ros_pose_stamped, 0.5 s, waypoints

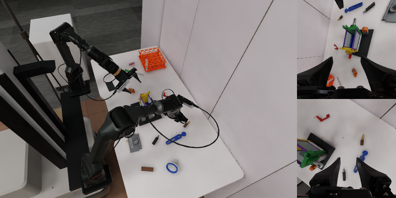R 453 -168 128, 21 25 -95, 57 -82 -8, 45. L 312 67 186, 57 -27 -77, -82 -24 -52, 79. Camera 134 -627 959, 22 58 -78, 93 -36 0
right_pose: {position: {x: 0.4528, y: -0.1684, z: 0.1283}, orientation: {x: -0.942, y: -0.291, z: -0.140, w: 0.087}}
right_gripper: {position: 0.0451}
left_pose: {position: {x: 0.3122, y: 0.0673, z: 0.1861}, orientation: {x: -0.716, y: 0.612, z: -0.325, w: 0.085}}
left_gripper: {position: 0.0788}

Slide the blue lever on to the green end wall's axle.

right_pose: {position: {x: 0.4662, y: -0.2399, z: 0.0543}, orientation: {x: -0.994, y: -0.069, z: -0.084, w: 0.001}}
right_gripper: {position: 0.0454}
left_pose: {position: {x: 0.3120, y: 0.0675, z: 0.1857}, orientation: {x: -0.714, y: 0.614, z: -0.325, w: 0.088}}
left_gripper: {position: 0.0796}
